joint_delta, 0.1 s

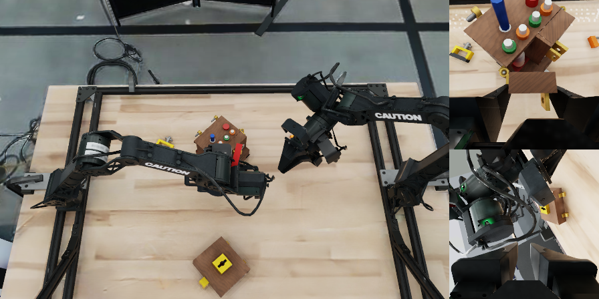R joints -33 86 49 -19 -69 -127, 23 -115 197, -69 66 -29, 0 -41 -91, 14. L joints -3 125 97 -59 -31 -89, 61 32 73, 50 -5 -86, -6 -100 2, 59. Camera -309 19 1022, 42 1 -91, -1 -100 -1

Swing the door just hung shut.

R500500500500500500501 L493496513480499492499
